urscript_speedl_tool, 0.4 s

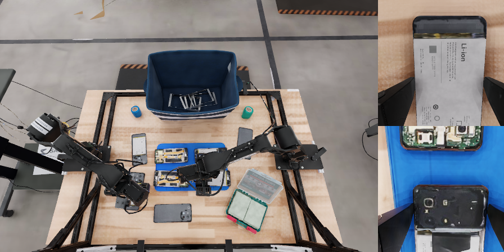R 47 904 160, -12 99 0, 3 0 100, 69. L -260 900 86, 0 98 -19, -100 1 9, 63. Camera 928, -1 91 42, 100 1 0

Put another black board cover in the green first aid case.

speedl(in_tool([0.000, 0.002, 0.004, 0.00, 0.01, 0.00]), a=5) # right
rq_move(63) # right
speedl(in_tool([-0.005, 0.001, 0.027, 0.00, 0.00, -0.01]), a=5) # left
rq_move(86) # left
